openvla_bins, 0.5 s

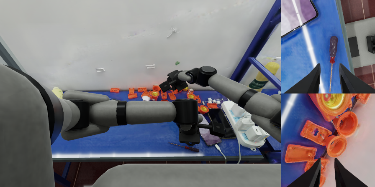R 161 -36 765, -27 34 90, -50 -85 17, 20. L 197 186 548, 29 71 64, -22 70 -67, 28. Base. Camera 586, 0 -69 -72

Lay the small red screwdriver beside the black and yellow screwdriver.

127 129 129 128 128 128 55 135 136 130 129 132 136 77 128 128 128
